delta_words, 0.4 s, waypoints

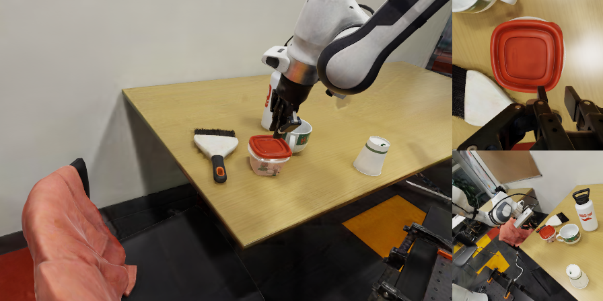R 178 372 697, -7 98 21, 24 22 -95, 25. Camera 534, 7 54 84, 99 -12 0

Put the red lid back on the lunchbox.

R right 1 up 2 near 2 tipaway 0 close 1
